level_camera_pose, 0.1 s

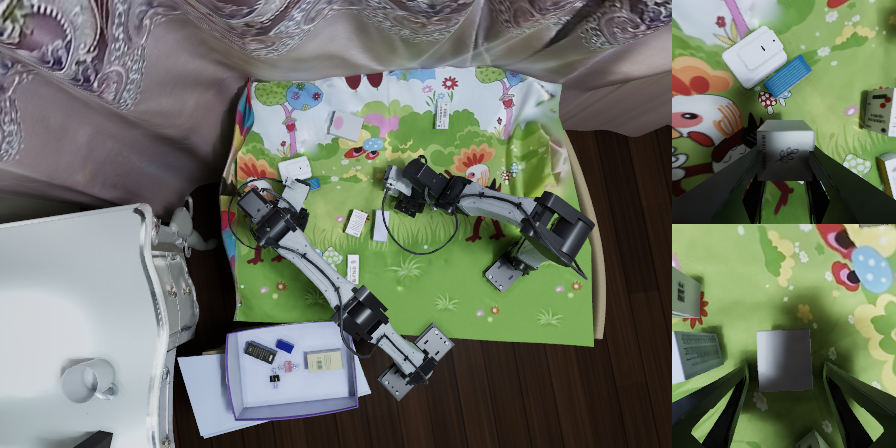R 173 1272 194, -43 89 15, 35 1 94, 81. L -111 1205 129, 13 94 31, 94 -2 -34, 35. Camera 1288, 0 100 8, 100 0 0
R543818298457589515535501594081 L472801282513594531594498466035

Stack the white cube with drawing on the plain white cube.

R541810300455588516535501594081 L478801283513594531594498466029
